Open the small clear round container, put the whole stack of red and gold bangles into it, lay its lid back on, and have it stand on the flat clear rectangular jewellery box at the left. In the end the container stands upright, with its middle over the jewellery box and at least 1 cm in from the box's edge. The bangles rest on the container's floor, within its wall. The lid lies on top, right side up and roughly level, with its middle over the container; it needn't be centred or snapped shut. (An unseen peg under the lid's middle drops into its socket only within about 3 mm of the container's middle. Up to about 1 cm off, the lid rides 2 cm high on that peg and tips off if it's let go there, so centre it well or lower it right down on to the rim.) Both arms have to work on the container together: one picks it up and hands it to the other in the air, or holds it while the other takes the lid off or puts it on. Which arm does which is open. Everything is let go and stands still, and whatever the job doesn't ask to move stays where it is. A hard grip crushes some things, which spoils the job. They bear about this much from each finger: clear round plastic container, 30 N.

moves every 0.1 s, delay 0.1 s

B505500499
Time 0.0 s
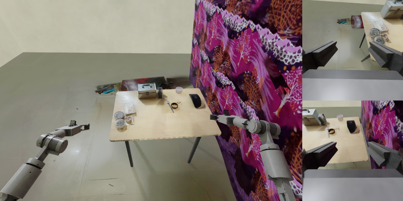C543 R611684413498566575600502500072e615639272 L383697403502567575600496501075e379641261 E500543

L502501500 B510499500
R502500501 L502501500 B515499501
B518499501
B520498501
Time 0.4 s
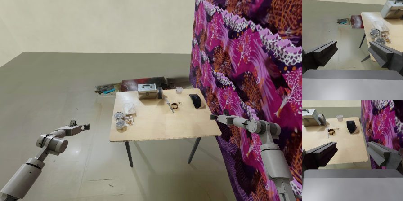C544 R611689409499566575600502500072e614644269 L382702399502567575600496501075e379646258 E500543

B520498501
B520498502
B520498502
B520498502
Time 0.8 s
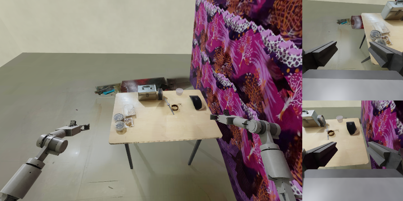C543 R609689412498566575600502501072e614644271 L381702400502567574600496501075e378646259 E500543

B520498502
B520498502
B519498502
B519498502
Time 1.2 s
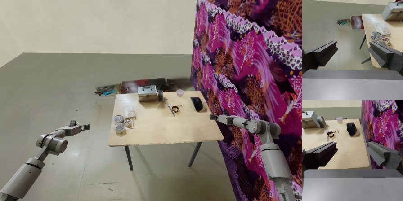C543 R613688412498566575600502500072e616643272 L384701402502567574600496501075e381645260 E500543

B519498501
B520498502
B520498502
B520498502
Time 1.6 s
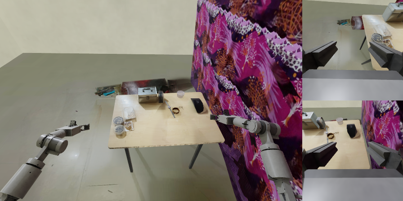C543 R611688414498566575600502501072e615643273 L383701402502567574600496501075e380645260 E500543

B520498502
B520497501
B520497501
B520497502
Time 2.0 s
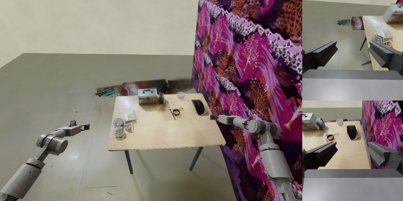C544 R615683413498566575600502501072e619639272 L386697402502567574600496501075e384641260 E500543

B520498502
B519498502
B519498502
B519498502
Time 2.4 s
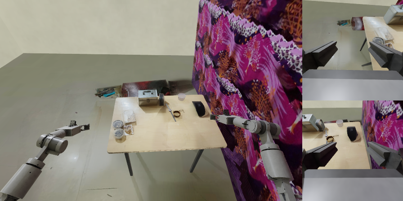C544 R613688413498566575600502500072e616643273 L384701403502567574600496501075e381645261 E500543

B520498502
B520498502
B520498501
B520498501
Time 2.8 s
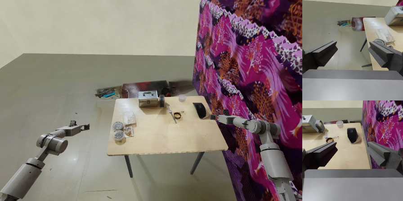C543 R613685419498566575600502501072e617640278 L384698407502567574600496501075e381642265 E500543

B520498502
B520498502
B520498502
B520498502
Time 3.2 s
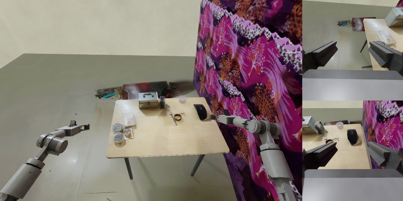C545 R610694410499566575600502500072e613650269 L381708400502567574600496500075e377652259 E500543

B519497502
B519497502
B519497502
B520498501
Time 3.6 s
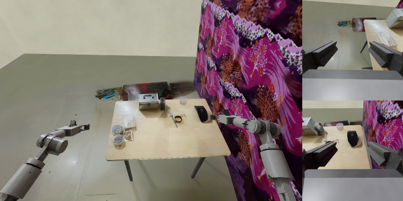C543 R612685411498566575600502500072e616641271 L384698400502567574600496501075e381642258 E500543

B520498501
B520498502
B520498502
B520498502
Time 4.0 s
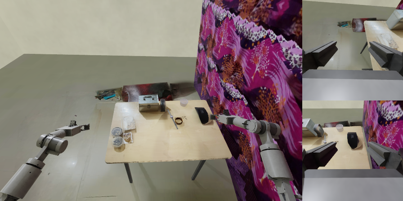C544 R618687411498566575600502500072e622642270 L390700400502567574600496501075e386644259 E500543

B520498502
B520498502
B520498502
B519498502
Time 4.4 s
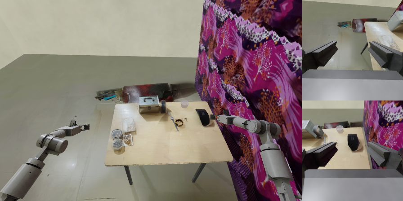C543 R611686415498566575600502501072e615641274 L383699403502567574600496501075e380643262 E500543

B519498501
B519498501
B520498502
B520498502
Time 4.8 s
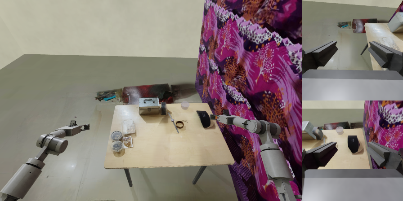C543 R615688414498566575600502500072e618643273 L386701403502567574600496501075e383645262 E500543

B520497502
B520497502
B520497502
B520498502
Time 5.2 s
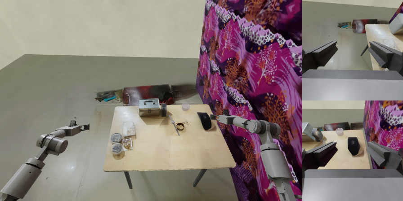C544 R617691412498566575600502500072e621646271 L389704401502567574600496501075e386648259 E500543

B520498502
B520498502
B519498501
B519498501
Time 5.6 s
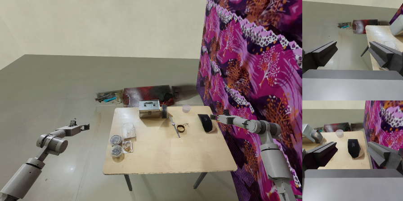C542 R612684416499566575600502500072e615640275 L384698407502567574600496500075e380642265 E500543

B519498502
B520498502
B520498502
B520498502
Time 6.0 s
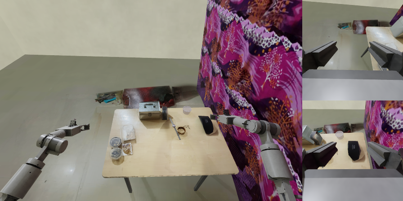C543 R611688412498566575600502500072e614643272 L382701402502567574600496501075e379645260 E500543

B520498502
B520498502
B520497502
B520497502
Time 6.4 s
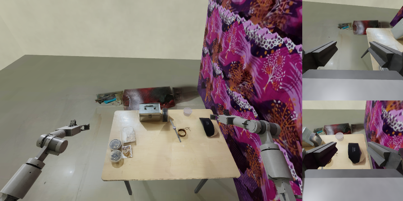C543 R613686415499566575600502500072e616642275 L385700405502567574600496500075e381644264 E500543

B519497502
B519498501
B519498501
B520498502
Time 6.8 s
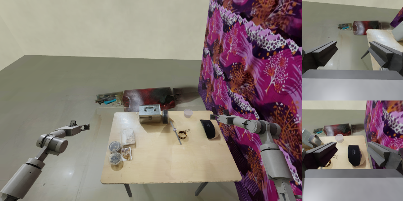C543 R610687413498566575600502500072e614643273 L382701403502567574600496501075e378645261 E500543

B520498502
B520498502
B520498502
B520498502
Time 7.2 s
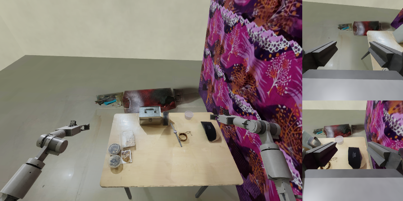C543 R610691409498566575600502501072e615646269 L382704397501567574600496501075e379648255 E500543

B520498502
B520498502
B520498501
B519498501
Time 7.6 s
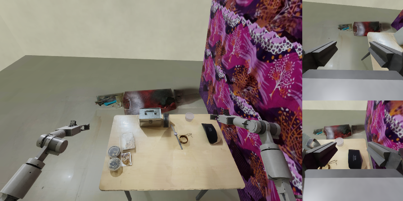C543 R611685413498566575600502500072e614640272 L382698403502567574600496501075e379642261 E500543

B519498502
B519498502
B520498502
B520498502
